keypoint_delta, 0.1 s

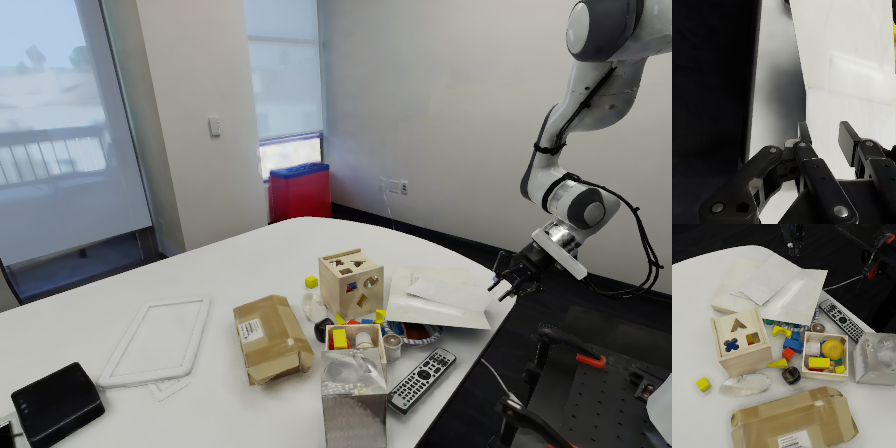R 395 513 787, -71 70 -8, -65 -59 49, 30. Camera 612, -1 37 93, 100 4 0

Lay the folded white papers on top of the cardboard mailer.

R521538511467478521475456519
